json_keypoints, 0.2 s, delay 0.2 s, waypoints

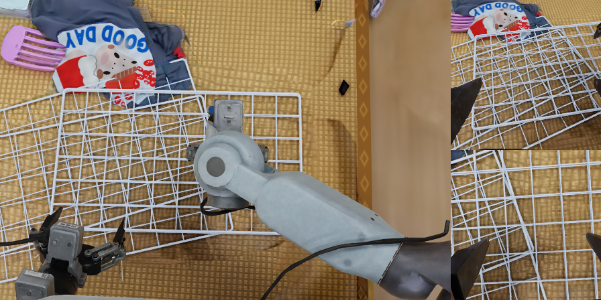R 448 7 124, 36 2 -93, 4 -100 -1, 95. L 294 216 235, 80 -10 -59, -13 -99 0, 101. Camera 99 -9 1203, 31 2 -95, 6 -100 0
{"right": {"points": [404.9, 5.0, 235.9, 445.9, 65.0, 124.4, 450.2, -50.2, 123.5]}, "left": {"points": [198.0, 227.9, 305.6, 286.7, 155.6, 234.9, 302.1, 276.0, 235.4]}}

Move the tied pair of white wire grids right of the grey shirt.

{"right": {"points": [401.4, 12.7, 216.9, 449.1, 71.8, 107.8, 454.2, -42.3, 108.0]}}
